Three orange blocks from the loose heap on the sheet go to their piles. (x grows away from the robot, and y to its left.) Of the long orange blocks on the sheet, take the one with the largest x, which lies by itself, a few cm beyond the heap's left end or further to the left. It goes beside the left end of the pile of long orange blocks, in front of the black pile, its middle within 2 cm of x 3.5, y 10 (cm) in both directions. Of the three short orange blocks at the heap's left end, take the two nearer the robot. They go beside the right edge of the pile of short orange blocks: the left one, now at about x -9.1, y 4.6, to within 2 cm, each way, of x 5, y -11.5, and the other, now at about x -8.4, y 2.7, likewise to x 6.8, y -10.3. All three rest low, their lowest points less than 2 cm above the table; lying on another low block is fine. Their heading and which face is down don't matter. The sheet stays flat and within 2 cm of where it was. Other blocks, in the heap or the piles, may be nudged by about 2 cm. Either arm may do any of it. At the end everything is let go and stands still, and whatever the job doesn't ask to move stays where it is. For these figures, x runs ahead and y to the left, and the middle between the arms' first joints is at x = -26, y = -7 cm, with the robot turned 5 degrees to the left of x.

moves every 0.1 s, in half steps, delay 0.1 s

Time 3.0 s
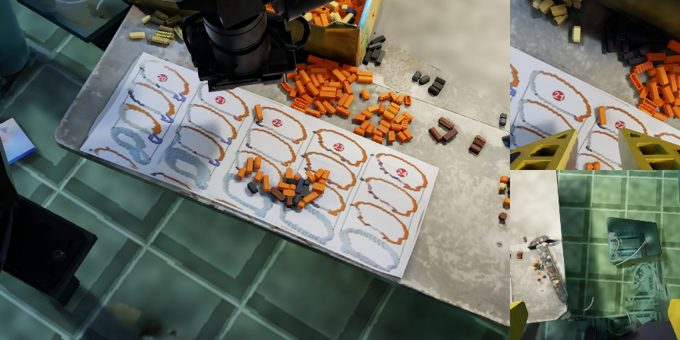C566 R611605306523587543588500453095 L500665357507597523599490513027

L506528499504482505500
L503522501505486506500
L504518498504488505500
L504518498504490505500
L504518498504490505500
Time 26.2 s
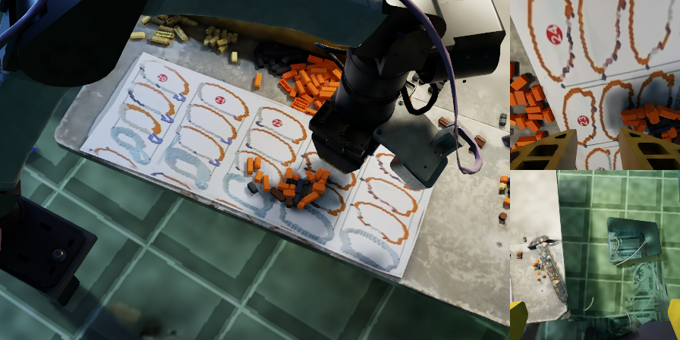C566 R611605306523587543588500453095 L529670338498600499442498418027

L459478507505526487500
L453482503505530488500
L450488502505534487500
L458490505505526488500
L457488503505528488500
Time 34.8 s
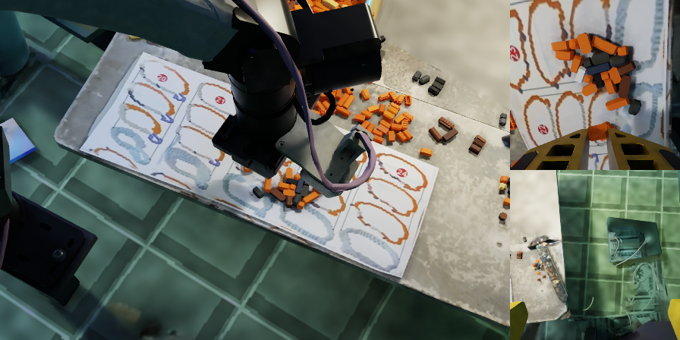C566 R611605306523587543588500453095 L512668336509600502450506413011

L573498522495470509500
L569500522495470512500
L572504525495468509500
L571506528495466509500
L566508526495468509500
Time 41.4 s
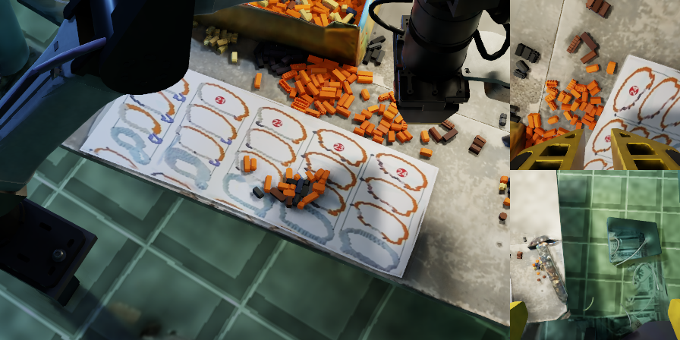C566 R611605306523587543588500453095 L546659346507600501497501400017

L497508499
L497508499
L497508499
L497508499
L497506499
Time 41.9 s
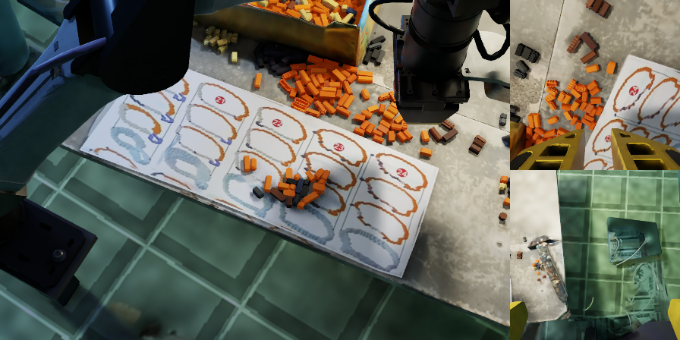C566 R611605306523587543588500453095 L546659346507600501497501400017

done
